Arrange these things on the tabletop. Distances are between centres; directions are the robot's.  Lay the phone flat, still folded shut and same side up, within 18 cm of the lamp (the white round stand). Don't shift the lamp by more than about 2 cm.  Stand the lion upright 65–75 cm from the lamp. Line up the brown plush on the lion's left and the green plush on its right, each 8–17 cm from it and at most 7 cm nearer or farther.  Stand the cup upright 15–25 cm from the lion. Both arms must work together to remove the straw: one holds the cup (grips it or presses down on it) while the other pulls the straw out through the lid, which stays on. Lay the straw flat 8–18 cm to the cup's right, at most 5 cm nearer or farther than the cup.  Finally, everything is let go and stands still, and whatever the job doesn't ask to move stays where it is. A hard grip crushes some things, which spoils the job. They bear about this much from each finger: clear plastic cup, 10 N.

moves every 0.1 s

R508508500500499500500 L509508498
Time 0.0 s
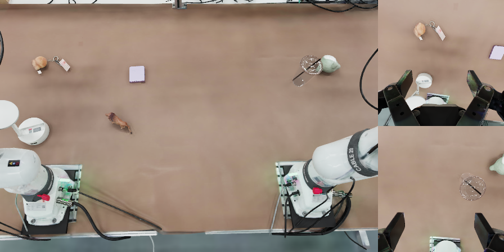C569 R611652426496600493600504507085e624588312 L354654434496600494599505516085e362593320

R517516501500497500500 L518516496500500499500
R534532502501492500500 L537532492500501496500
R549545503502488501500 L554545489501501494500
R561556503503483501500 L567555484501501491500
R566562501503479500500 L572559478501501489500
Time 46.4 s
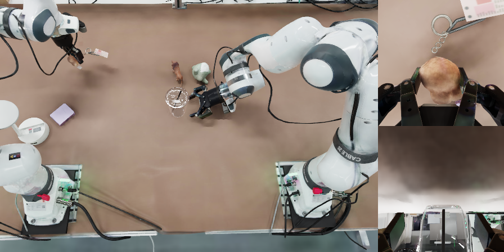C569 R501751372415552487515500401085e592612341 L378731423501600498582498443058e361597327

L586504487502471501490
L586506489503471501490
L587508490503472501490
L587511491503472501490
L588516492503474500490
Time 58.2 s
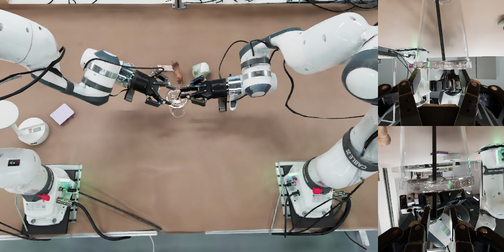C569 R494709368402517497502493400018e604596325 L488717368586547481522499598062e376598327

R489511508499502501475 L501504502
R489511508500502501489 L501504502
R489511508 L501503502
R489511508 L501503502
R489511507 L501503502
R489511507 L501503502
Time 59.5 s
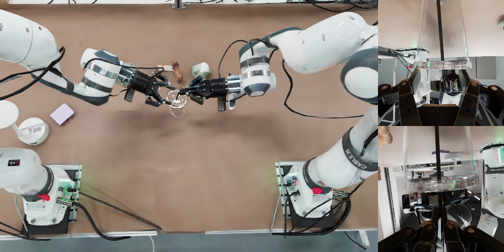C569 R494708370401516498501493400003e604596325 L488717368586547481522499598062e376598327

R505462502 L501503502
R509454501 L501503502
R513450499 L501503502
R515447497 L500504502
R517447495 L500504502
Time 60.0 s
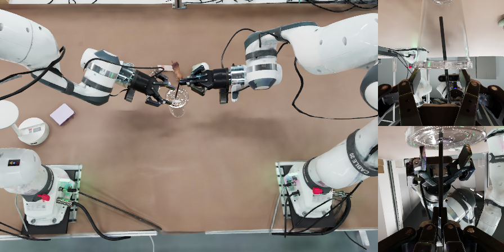C569 R495693373401515500499493400003e609591315 L489717368586547481522499598062e376598327

R519449495 L500504502
R519451494499498498497 L500504502
R520453495499498498497 L499504502
R519454495499498498497 L499504502
R519456496 L499504502
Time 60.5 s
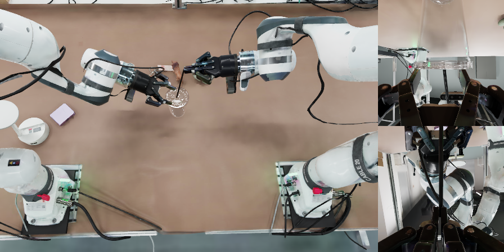C569 R499674373401515499500493400003e616586300 L489717368586546481522500598062e376598327

R516470496 L499504502
R512483496 L499504502
R509496496 L499504502
R507503496499498498497 L499503502
R506504497499498498497 L499503502
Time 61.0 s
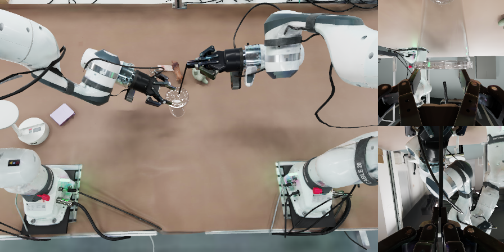C569 R501668373401515500499493400003e619586293 L489717368586546481522500598062e376598327

R505503498 L499503502
R504502499 L499504502
R504502499 L499504502
R515496498 L499504502
R525491498 L499504502
R535489495501497492497 L499504502
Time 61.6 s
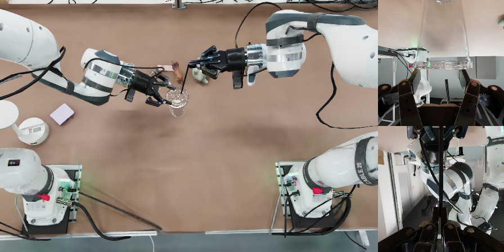C569 R504668374401517500499494400003e620586292 L489717368586546481522500598062e376598327

R540487490503495486497 L499504502
R538495481507493478497 L499504502
R535505474510492472497 L499504502
R526517471512490469497 L499495502
R519526471513489467497 L499486502
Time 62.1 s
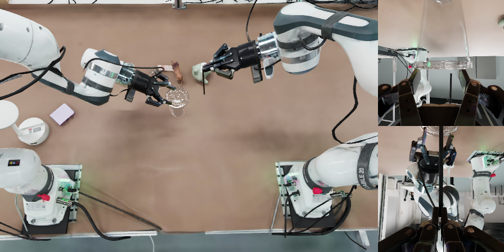C569 R515670368411545493509504401003e624586279 L489717368586546481522500598062e376598327

R512532474513487467497 L499476502
R508535479513485467497 L499468501
R506535484513484469497 L497458501
R503533489513483470497 L494451499
R501533492513481471498 L480449505
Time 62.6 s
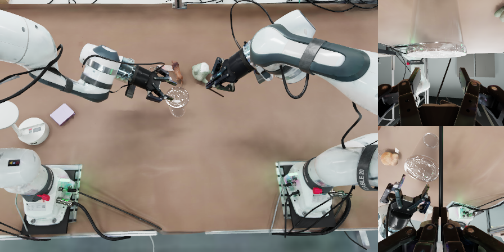C569 R519683359438578490533514407003e622587274 L490710371587545482521498598062e376596323

R498534493513480471498 L466450511
R495536495513478473498 L450457518499501503500
R493538497512477474498 L438465521498502504500
R492540498512476475498 L432473522498502505500
R491541498511475476498 L431479522498502505500
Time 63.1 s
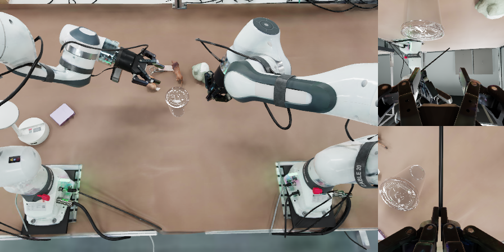C569 R521696354473596496562515423003e616587277 L476697382588544484520496598062e372591314

R489543498511474478498 L436484519497502504500
R488544498512473480498 L442486516497502504500
R488546498512473482498 L459488506497502504500
R487547497512474484498 L475489499497503504500
R487545497511476487498 L488489492497503504500
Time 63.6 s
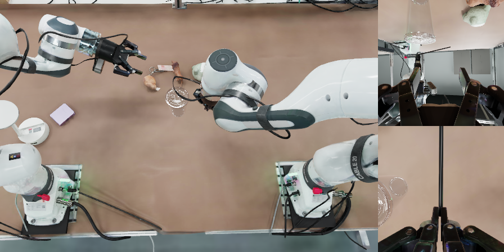C569 R521712352499599512587507451003e610587290 L461695390588544484519496598062e369591314

R486544498510478489498 L493490489497503504500
R487543498509480492498 L493490489497503504500
R487544498508481493498 L493490489497503504500
R486550497507483495498 L493490489497503504500
R486555495506485495498 L493490489497503504500
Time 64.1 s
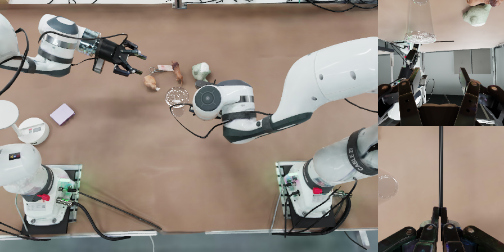C569 R520726351506595530597502475003e605590307 L461695390588544484520497598062e369591313

R486561495502490497498 L493491489497503504500
R488564496499495499498 L493491492498502504500
R490559500 L493493495498501503500
R491552502 L493496496498500503500
R491540503 L494498496
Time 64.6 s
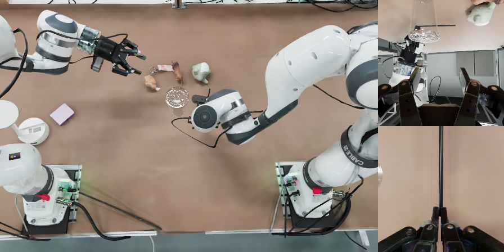C569 R519745349506595531598500481003e598598324 L461693389587546482522498598062e369590311

R491530503 L494499496
R491522503 L494499496
R492518503 L494499496
R494514503 L494499497
R495511503 L495499497
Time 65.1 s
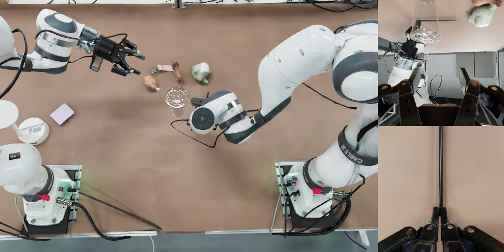C569 R518750349506595530598500481003e595601329 L460693388586547481522500598062e369590311

R496510503501499500518 L497500497
R496509503501499500518 L498501497
R496509503501499500518 L498502497
R496509503501499500507 L498502497
R496509503 L498502497
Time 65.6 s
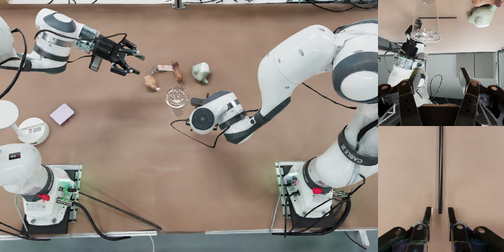C569 R518750349506595531598500481021e595602329 L459693388586547481522500598062e369590310

R496509503 L499501498
R496509502
R497507501
R498505501
R499502501
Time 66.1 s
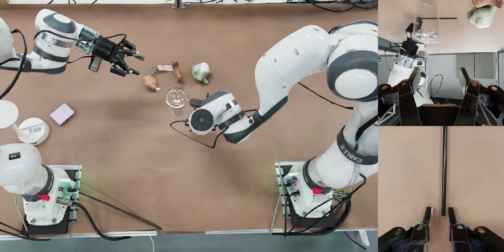C569 R517752349505595531598501482021e593603331 L459693388586548481522500598062e369590310

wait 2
R501499501
R501488501
R502478501
R510462506
R519447510
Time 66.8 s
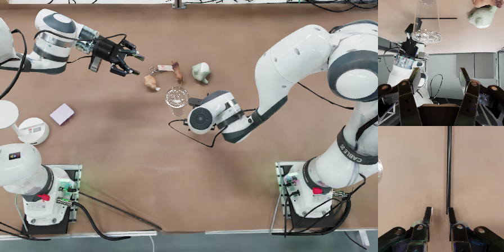C569 R515750350504595530598501481021e595602329 L459693388586548481522500598062e369590310

R536441519
R551441525502500498500
R563450528503500498500
R569458529503500498500
R570466528
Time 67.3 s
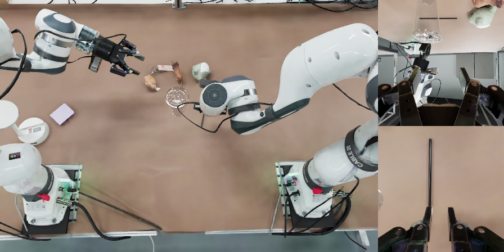C569 R528734361506595530598500481021e605592314 L459693388586548481522500598062e369590310

R567470528
R561474526
R555477525
R547481521
R540484518
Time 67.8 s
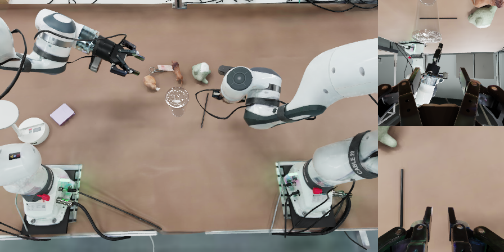C569 R546727371507595530598498481021e611587300 L459693388586548481522500598062e369590310

R528488511
R519490506
R512492502
R509492500
R509492500
R509492500
R509492500
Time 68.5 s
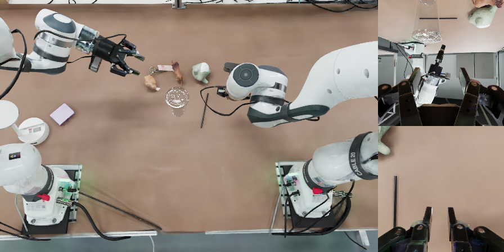C569 R549727373507595530598499481021e612587297 L459693388586548481522500598062e369590310

R509492500
R509492501
R507493502
R504494502
R501497501
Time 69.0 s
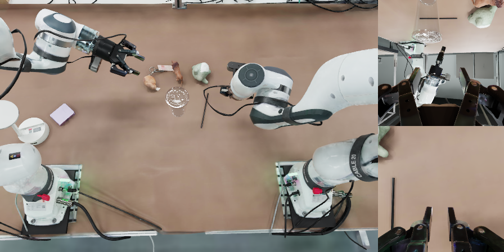C569 R552725373507594532598500481021e612586293 L459693388586548481522500598062e369590310

hold
R497501500
R496501500
R496501500
R496501500
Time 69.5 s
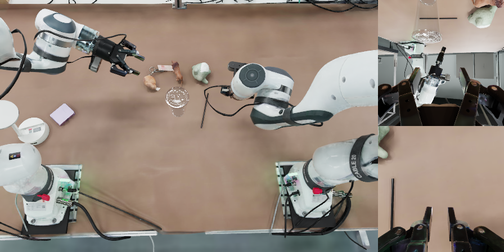C569 R552724373506594532598500481021e613586292 L459693388586548481522500598062e369590310

R496501500
R496501500
R496501500
R496501500
R496501500
R496501501
R497501501
R498502501
R499502501
R499503501
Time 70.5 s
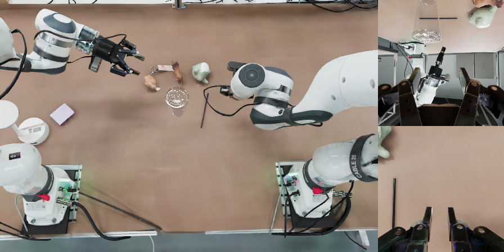C569 R552724373506594533598500481021e612586292 L459693388586548481522500598062e369590310

R499503501
R499503500
R499503500
R499502500
R499502500
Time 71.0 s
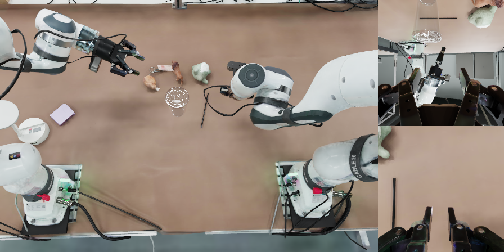C569 R552724373506594533598500481021e612586292 L459693388586548481522500598062e369590310

R499502500
R499502500
R499502500
R499502500
R499502500
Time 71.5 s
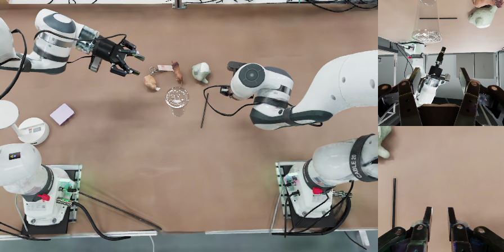C569 R552724373506594533598500481021e612586292 L459693388586548481522500598062e369590310

done
